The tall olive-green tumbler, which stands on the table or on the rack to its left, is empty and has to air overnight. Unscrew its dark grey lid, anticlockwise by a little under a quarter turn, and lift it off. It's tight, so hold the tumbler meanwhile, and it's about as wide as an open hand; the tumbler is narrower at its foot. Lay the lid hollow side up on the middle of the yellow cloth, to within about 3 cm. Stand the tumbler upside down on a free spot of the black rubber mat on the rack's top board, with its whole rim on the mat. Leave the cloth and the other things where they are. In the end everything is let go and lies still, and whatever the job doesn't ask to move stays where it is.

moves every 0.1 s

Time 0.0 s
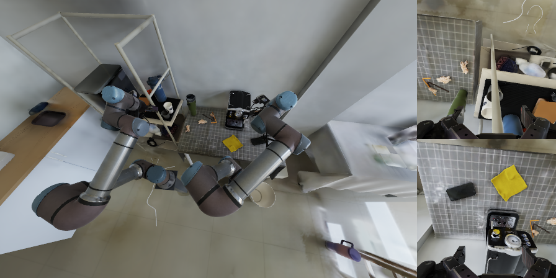C560 R582652383505587549400500509088 L398652397505587549400503505087

L509506500502498500500
L518512500504496501500
L533526505507492502500
L545537511509488502500
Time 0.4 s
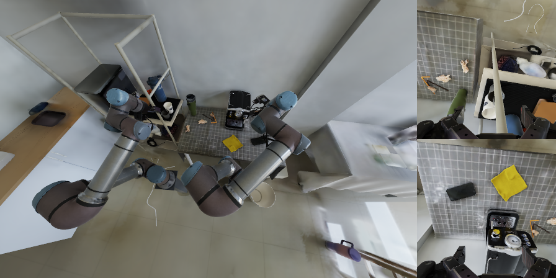C560 R582652383505587549400500509088 L402655397503586551400502502087

L557549523510483503500
L565557533510479504500
L568563544509476506500
L570566551508474509500
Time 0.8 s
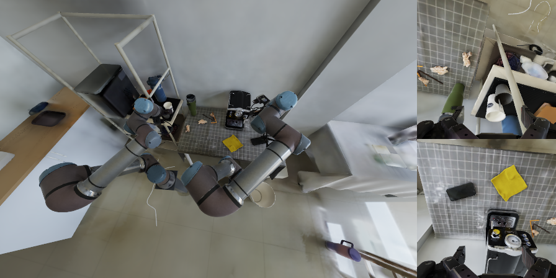C560 R582652383505587549400500509088 L416668404491582557401499486087

L567569556508474511500
L564570559507474513500
L561572562508475513500
L558573565509475513500
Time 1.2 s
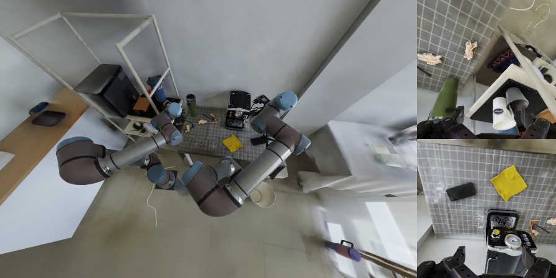C560 R582652383505587549400500509088 L432684418470577557407491464087

L557572567511477513500
L556573569513479512500
L555573570515481511500
L555573570516482510500
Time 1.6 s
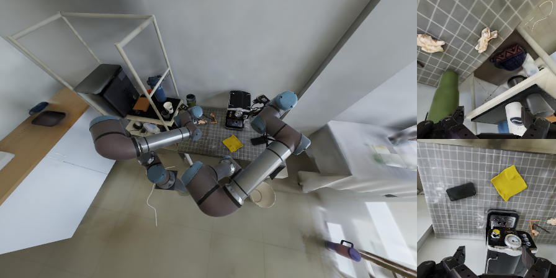C560 R582652383505587549400500509088 L445701435452567557417486447087

L553574571518484509500
L551575571519485508500
L547576572519485507500
L543577573520485506500
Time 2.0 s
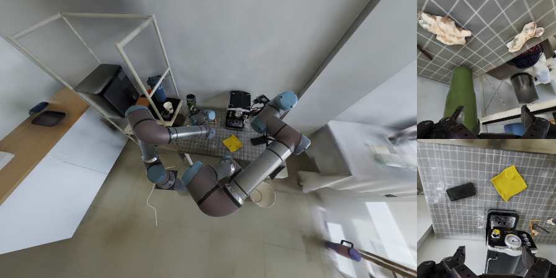C560 R582652383505587549400500509088 L458719452440554559425489434087

L534572569518486504500
L527567565517487504500
L518554553513489503500
L511543543511491502500
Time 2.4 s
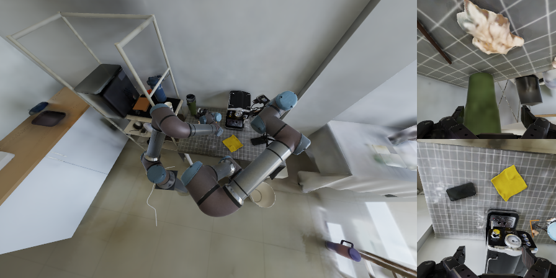C560 R582652383505587549400500509088 L465735467432544559433497425087

L506529528507494501500
L503518517504496501500
L501510510
L500505505
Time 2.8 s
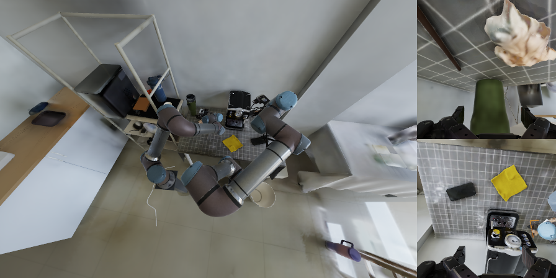C560 R582652383505587549400500509088 L466740472429541558437500423087

L500502503
hold
hold
hold
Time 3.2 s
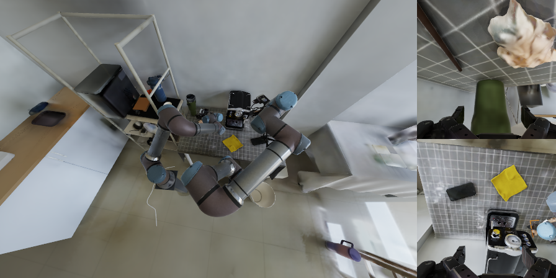C560 R582652383505587549400500509088 L466740473429541557437500422087

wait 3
L493501505
L486503511
L474506520
L464509528
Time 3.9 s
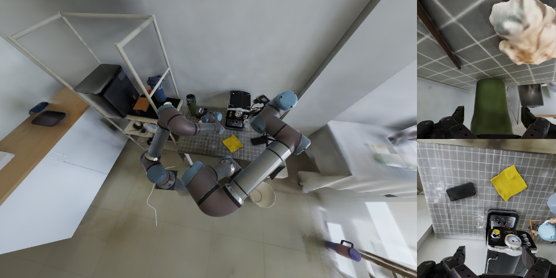C560 R582652383505587549400500509088 L463741475429541558437500422087

L459510532
L457511534
L462509529
L468508524
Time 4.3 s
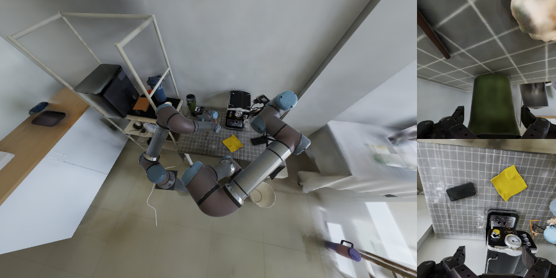C560 R582652383505587549400500509088 L454743483429541558437500422087

L478506516
L486504510
L492503505500500500460
L496502502500500500460
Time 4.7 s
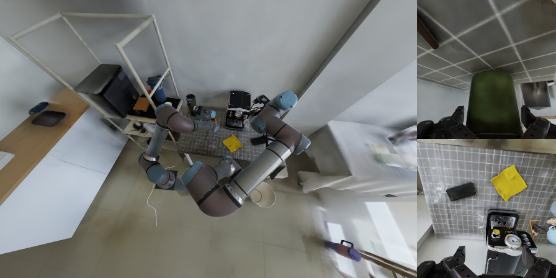C560 R582652383505587549400500509088 L450744486429541557437500422087

L498501501500500500460
hold
L499501500500500500460
L500501500500500500460
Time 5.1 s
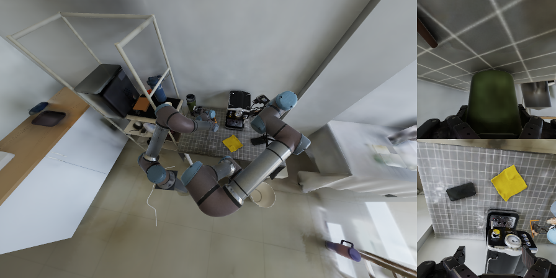C560 R582652383505587549400500509088 L449744486429541558437500422078

L500501499500500500460
R496503501500497501500 L501490497500502502460
R491505502500494501500 L502479494500503505490
R484511503500489502500 L505463485501509515490
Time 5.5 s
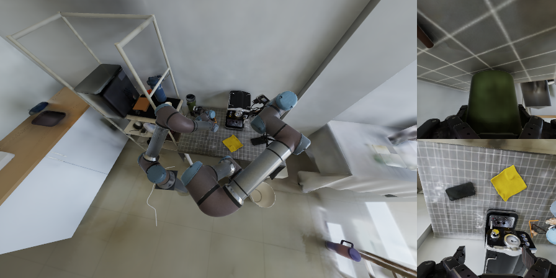C560 R581653383503587549400500507088 L449743486429539558436498423078

R479516503501485503500 L510447477503514524490
R471521504501480504500 L514436467504519535490
R465525505501476505500 L517430460506523543490
R459530505502472507500 L521428455508525548490
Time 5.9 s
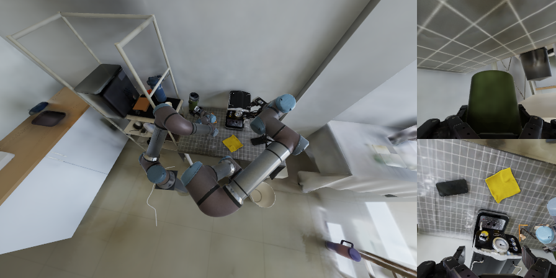C560 R575657384493587550400497492088 L451730479430520569428483432078

R453533506503469508500 L525427452509525551490
R449537507503466508500 L528428450512525553490
R447538507504464509500 L530429449513524554490
R446539506504463509500 L531431448515523554490
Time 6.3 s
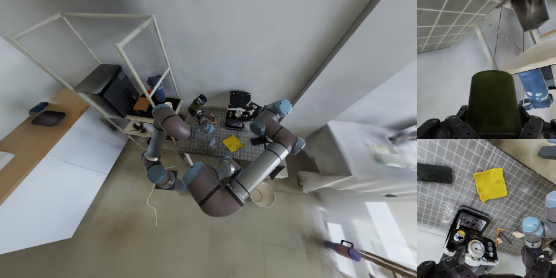C560 R564666386474584547407491465088 L456713468445485582429456444078

R445540506505463509500 L532433446517522554490
R445540505505463510500 L533435444520520554490
R445539505506463510500 L533437442522519554490
R446539504506463511500 L534440439524518554490
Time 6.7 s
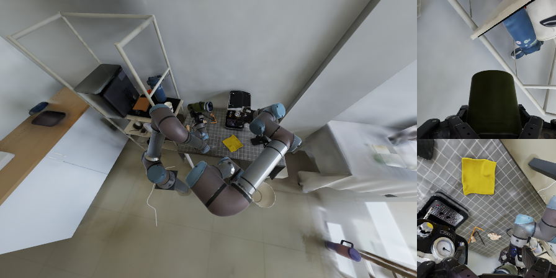C560 R551675387455580539423487438088 L463698455474453584445435447078

R446539504507463511500 L535443437526517553490
R446539503507463512500 L535447435527515553490
R446539503508463512500 L536450433529514552490
R446539503508464513500 L537453430530512552490
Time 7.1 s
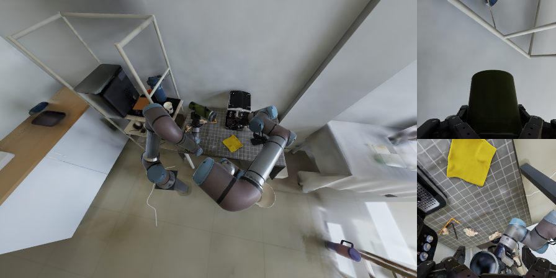C560 R538684388437573527447485417088 L471684440511432572469429437078

R447539503508464513500 L537455428532511551490
R447539502509465514500 L536458425534511550490
R446539502509465514500 L535460423535510548490
R447539502509466514500 L534464421537510547490
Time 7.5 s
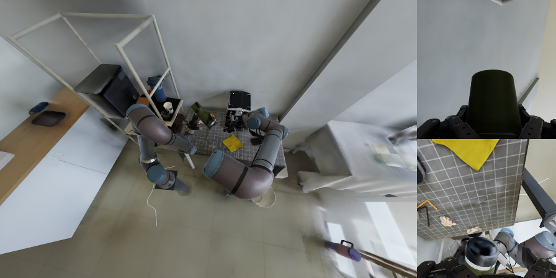C560 R526694389424564511475487404088 L480674423547427550491440421078

R448538501509467513500 L533467420539510546490
R453534501509469512500 L531470419540511544490
R457531501509472511500 L529473419541512542490
R463527501508476509500 L525476425539513537490
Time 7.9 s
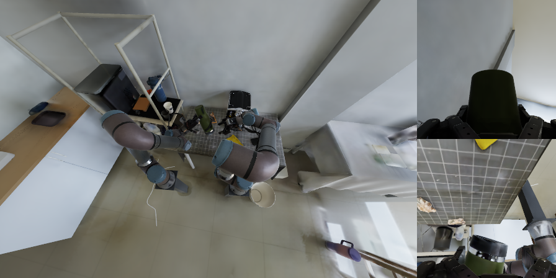C560 R514702390417555494502493400088 L488666404576439522501467406078

R468523501507480508500 L521478431537513532490
R475519501505484506500 L516482444530512525490
R480514501504487505500 L511484455524510519490
R487510501503492504500 L507488470516507512490
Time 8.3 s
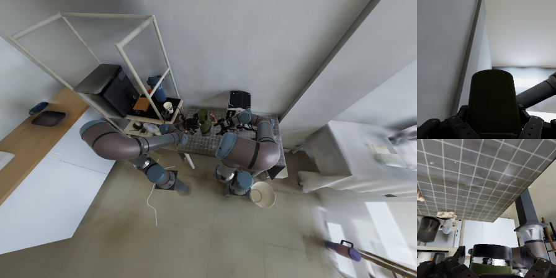C560 R508707390415551485517498401088 L493662390589455500496493400078

R492506501502495502500 L504491481510505507490
R496503501501497501500 L502494490506503503490
R498501500 L501495495503502501490
L501496498
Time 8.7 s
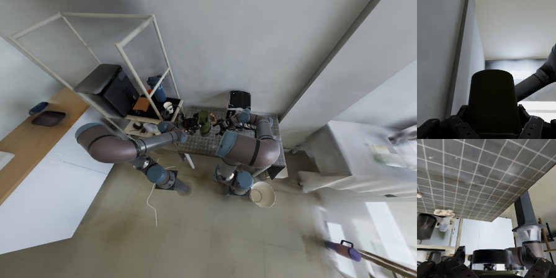C560 R506708390415550483520500402088 L494661386591460494493499400078

L500496499
L500497500
L500497500
hold
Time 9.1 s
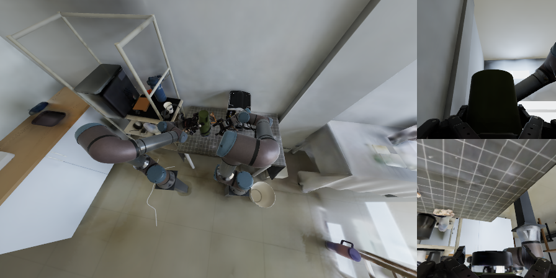C560 R506708390415550482521500402088 L494661386591459493492500400078

hold
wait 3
R493500499
R485500497
R473500494
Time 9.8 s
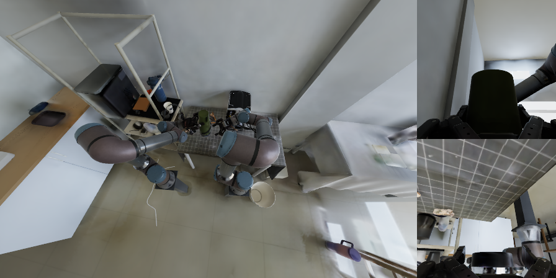C560 R505708390415550482521500402088 L494660386591459493493500400078

R464500491
R459500490
R458500490
R464500491
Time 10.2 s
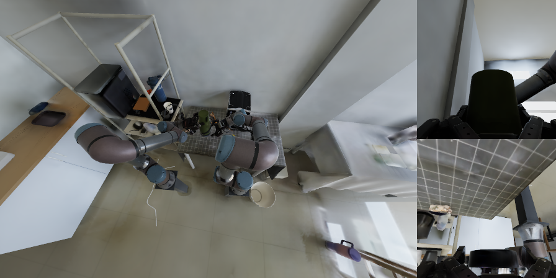C560 R496708388415550482521500402088 L494660386591459493493500400078

R470500492500501501500
R479500494
R487500496
R492500497500500501460
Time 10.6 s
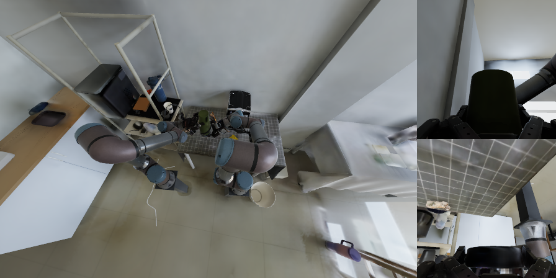C560 R490708386415550482520500402088 L494660386591459493493500400078

R496500498500500500460
R498500499500500500460
hold
R499500500500500500460
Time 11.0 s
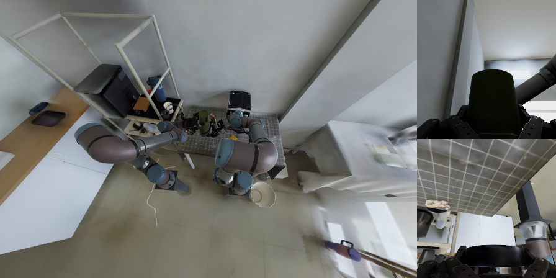C560 R489708386415550483520500402085 L494660386591459493493500400078

R500500500500500500460
R500500500500500500460
R500500500500502500490 L500500500500498500490
R500500500500504500490 L500500501500496500490
R500500500500507500490 L500500501500492500490
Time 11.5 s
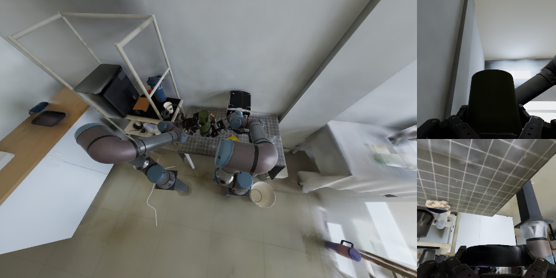C560 R489708386415550484519500402085 L494660386591459494494499400078

R501500500500510500490 L500500502500489500490
R501500500500513500490 L500500502500486500490
R501500501500515500490 L499500503500484500490
R501500501500517500490 L499500503500483500490
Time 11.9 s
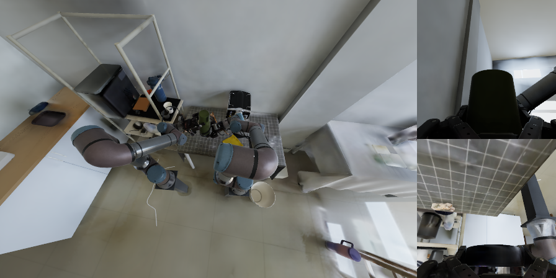C560 R489708386414550492509500400085 L494660387591459504504499400078

R501500501500518500490 L499500503500482500490
R501500501500518500490 L499500503500482500490
R501500501500518500490 L499500503500482500490
R501500500500518500490 L499500503500482500490
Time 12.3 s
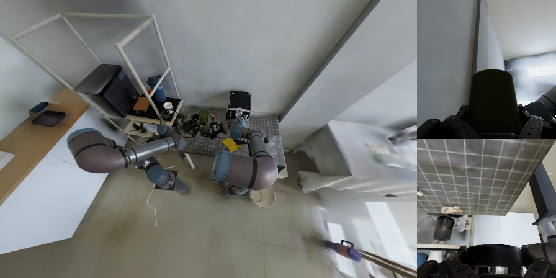C560 R489708386413550505494500400085 L494660387590459518519499402078

R501500500501518500490 L499500503500482500490
R501500500501518500490 L498500503500482500490
R501500500501518500490 L498500503500482500490
R501500501500518500490 L498500503500482500490
